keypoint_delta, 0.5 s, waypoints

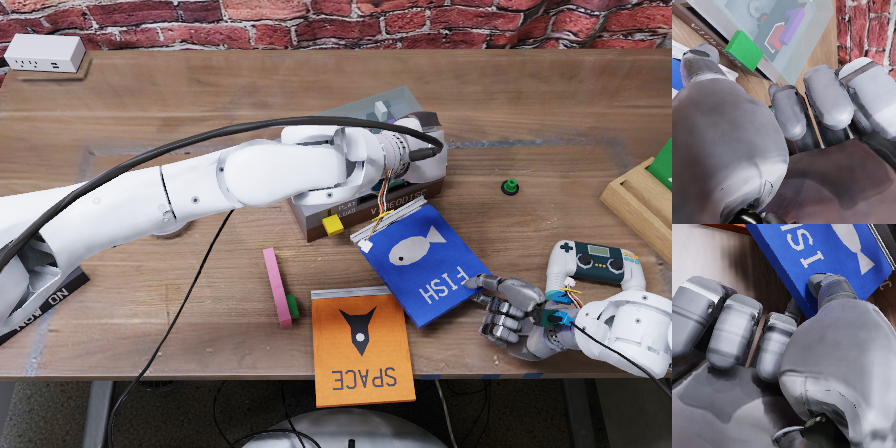R 208 819 399, -87 18 46, -11 -98 18, 8, tips -54 -155 230, -53 -171 230, -28 -144 134, -8 -148 132, 10 -153 129. L 89 695 530, -30 75 59, 84 -9 54, 61, tips -75 131 220, -75 204 220, -32 146 134, -10 144 129, 6 152 117. Camera 880, 0 85 53, 100 0 0

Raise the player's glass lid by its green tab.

R522466586481519389476536377t500501500i500500500m500500500r500500500 L521519496509500502490484515t500500500i500500500r500500500
